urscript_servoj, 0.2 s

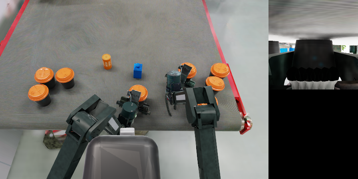R joints 7 147 89 33 38 17, 611 -279 28, 78 -51 -36, 55 84 -2, 66. L joints -39 139 59 58 -17 -4, 464 -24 28, 88 -30 -37, 32 95 1, 66. Camera -17 -1 842, 55 0 -84, 2 -100 2
servoj([0.1152, 2.5617, 1.5529, 0.5842, 0.6666, 0.2968]) # right
rq_move(63) # right
servoj([-0.6805, 2.4241, 1.0381, 1.0186, -0.2943, -0.0663]) # left
rq_move(62) # left

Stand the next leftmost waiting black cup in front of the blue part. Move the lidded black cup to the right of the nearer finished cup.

servoj([0.1462, 2.4646, 1.4159, 0.6823, 0.5828, 0.2418]) # right
rq_move(94) # right
servoj([-0.6354, 2.3466, 0.9598, 1.0501, -0.2851, -0.0605]) # left
rq_move(94) # left
